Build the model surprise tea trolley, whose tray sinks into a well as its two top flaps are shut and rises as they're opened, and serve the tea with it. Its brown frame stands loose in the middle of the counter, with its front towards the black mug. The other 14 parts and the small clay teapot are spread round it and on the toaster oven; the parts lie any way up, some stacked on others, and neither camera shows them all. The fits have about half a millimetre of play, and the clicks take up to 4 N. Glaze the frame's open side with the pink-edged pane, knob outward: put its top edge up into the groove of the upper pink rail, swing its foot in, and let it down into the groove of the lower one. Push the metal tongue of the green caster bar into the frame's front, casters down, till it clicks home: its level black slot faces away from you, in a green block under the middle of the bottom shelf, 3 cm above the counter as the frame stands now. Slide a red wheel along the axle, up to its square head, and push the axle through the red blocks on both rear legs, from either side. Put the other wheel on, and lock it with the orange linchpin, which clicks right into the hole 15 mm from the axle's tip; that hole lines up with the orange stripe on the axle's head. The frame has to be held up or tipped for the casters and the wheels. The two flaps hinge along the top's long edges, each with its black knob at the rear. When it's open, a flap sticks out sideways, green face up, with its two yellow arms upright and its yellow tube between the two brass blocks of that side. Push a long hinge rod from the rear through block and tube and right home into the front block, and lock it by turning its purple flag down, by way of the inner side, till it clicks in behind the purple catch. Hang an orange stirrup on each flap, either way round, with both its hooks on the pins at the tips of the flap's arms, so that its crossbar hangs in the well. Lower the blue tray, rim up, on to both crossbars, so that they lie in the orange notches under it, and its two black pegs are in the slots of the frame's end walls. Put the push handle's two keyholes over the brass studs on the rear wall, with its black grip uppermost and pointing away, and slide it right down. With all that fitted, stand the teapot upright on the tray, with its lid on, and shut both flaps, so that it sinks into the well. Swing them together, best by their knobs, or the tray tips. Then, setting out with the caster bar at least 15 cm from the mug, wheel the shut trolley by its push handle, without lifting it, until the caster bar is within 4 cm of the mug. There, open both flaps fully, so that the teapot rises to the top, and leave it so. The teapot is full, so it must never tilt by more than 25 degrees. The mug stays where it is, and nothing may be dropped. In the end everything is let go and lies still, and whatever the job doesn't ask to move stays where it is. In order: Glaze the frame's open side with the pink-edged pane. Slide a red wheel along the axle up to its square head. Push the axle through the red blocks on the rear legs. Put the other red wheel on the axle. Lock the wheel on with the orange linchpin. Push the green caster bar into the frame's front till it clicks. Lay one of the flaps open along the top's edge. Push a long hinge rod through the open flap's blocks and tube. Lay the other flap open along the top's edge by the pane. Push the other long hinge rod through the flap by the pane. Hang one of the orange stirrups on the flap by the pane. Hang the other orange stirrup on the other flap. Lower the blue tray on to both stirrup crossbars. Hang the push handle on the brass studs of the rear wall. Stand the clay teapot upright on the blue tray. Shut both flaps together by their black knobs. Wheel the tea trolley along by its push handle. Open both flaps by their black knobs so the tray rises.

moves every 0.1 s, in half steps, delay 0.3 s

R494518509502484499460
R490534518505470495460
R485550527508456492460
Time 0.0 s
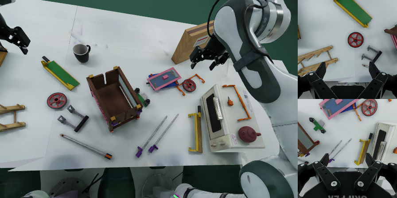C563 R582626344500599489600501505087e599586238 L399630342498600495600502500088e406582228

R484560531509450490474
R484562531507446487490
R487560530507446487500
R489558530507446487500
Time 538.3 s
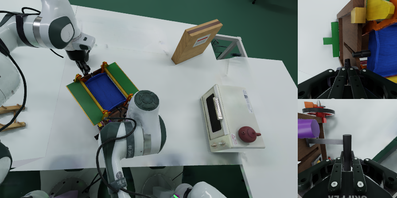C563 R514681288498600501563502422018e547612172 L454671351516597481561475425000e419592247

R508496494501498496540
R505492495501498496533
R505492497500498498520
R507492497500498498507
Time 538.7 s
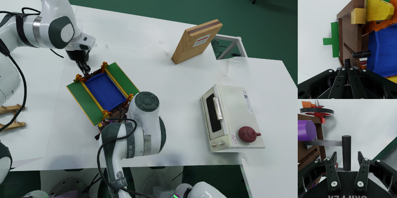C563 R515683287498600500562502422060e547613171 L455671351516597481561475425000e419592247

R507492497
R505494495
R505496495
R503498495
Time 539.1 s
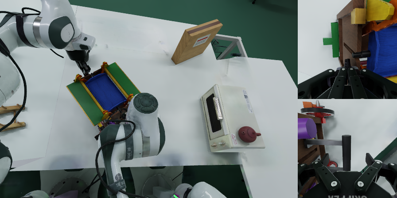C563 R515683287499600502563502422087e547614170 L455671351516597481561475425000e419592247

R503500497
hold
hold
R502454499 L489476510
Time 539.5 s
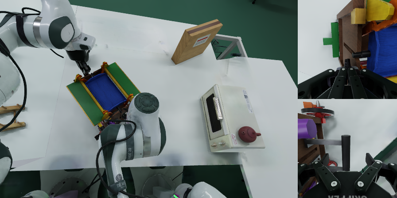C563 R515682287498600501563502423087e547614170 L455671351516597481561475425000e419592247

R502410499 L483450521
R527396500500504500500 L477426527
R551404500500510502500 L472412532
R574440501498514501500 L479434528
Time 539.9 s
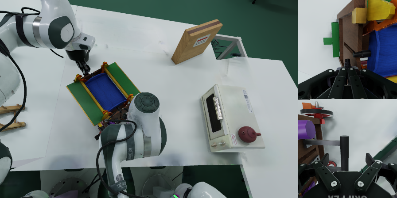C563 R516679286500600501564501423087e548613170 L454670352516597482561476425000e419592247

R584468499498516501500 L486464523
R591488499498516501500 L493492519
R593496497500516500500 L498504516
R596498496500514500500 L499506514
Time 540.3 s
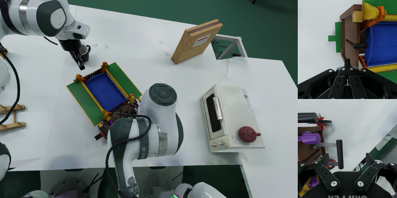C563 R526666286499600501559501420087e550611169 L451658354516597483561476425000e418592248

R596498496502514499500e512502484 L497502514
R597498496502514499500e511500486 L498496510
R596496496502514500500 L499492504
R595496498502514500500 L502492500
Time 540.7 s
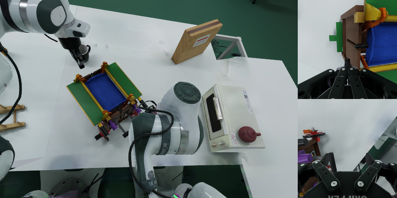C563 R541664286499600500553501415087e552610168 L450660355516597481561476425000e419594250

R597496500502514500500 L503494497
R597496500500516498500 L501498496
R598496503500516498500 L499502496
R600496505500516498500 L499502496
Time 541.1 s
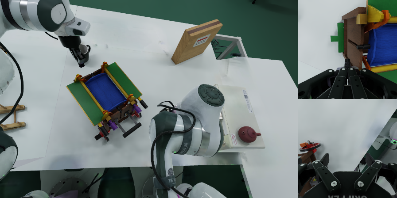C563 R555663285499600500547501412087e553610167 L450659357516597481561476425000e419595252

R601496506502516499500 L499502496
R604494504502516499500 L499502496
R604494504502516499500 L499502496
R603494506500516498500e496486526 L499502496
